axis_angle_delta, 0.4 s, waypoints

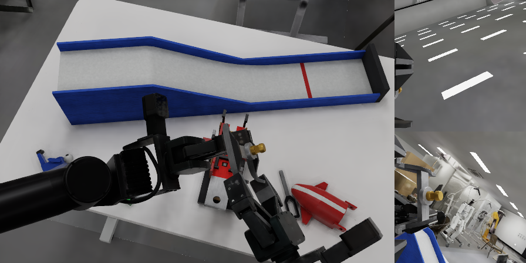R 366 9 299, 71 70 7, 42 -34 -84, 95. L 428 30 281, 35 -79 50, -43 33 84, 6. Camera 151 7 853, 42 15 -90, 33 -94 0

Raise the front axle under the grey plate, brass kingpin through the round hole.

right position: 0.9 0.9 0.3; rotation: 0.31 -0.92 0.22 0.6; gripper: 5.6
left position: 0.0 0.0 0.0; gripper: 0.0
